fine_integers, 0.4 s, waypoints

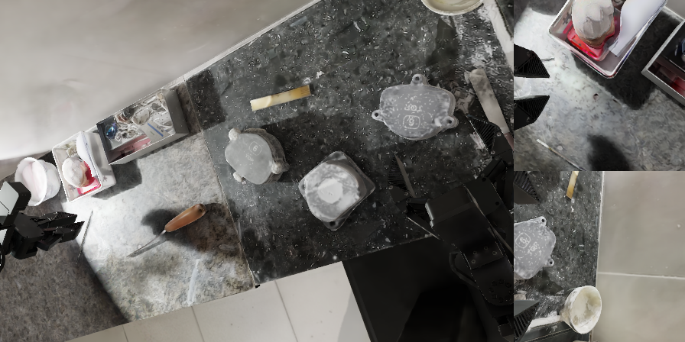R 279 -216 165, 83 14 -54, 16 -99 -2, 103. L 354 569 109, 1 0 -100, -79 -61 -1, 21. Camera 246 -295 851, 9 45 -89, -31 -83 -46
27917,-21646,16462,-26773,-2015,-14514,10300,35450,56936,10859,-28146,13873,-116,2119

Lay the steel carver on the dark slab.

27917,-21646,16462,-26773,-2015,-14514,10300,33855,64344,9562,-28936,12254,23,2119
